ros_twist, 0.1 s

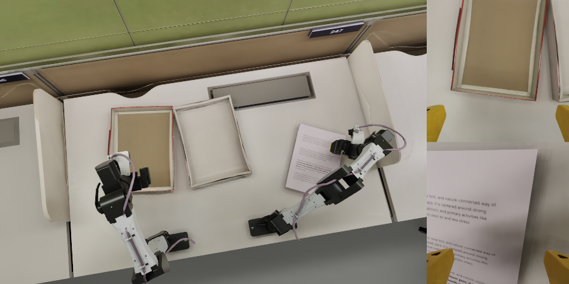R 251 -586 59, 21 21 -95, -38 -88 -28, 78. L 269 274 315, 45 -1 -89, -1 -100 1, 94. Camera 81 10 1431, 22 -4 -98, -18 -98 0

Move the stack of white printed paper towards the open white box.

right_twist: {linear: {x: 0.011, y: -0.021, z: -0.013}, angular: {x: 0.08, y: -0.05, z: 0.01}}
right_gripper: {position: 0.078}
left_twist: {linear: {x: 0.000, y: 0.000, z: 0.000}, angular: {x: 0.00, y: 0.00, z: 0.00}}
left_gripper: {position: 0.094}
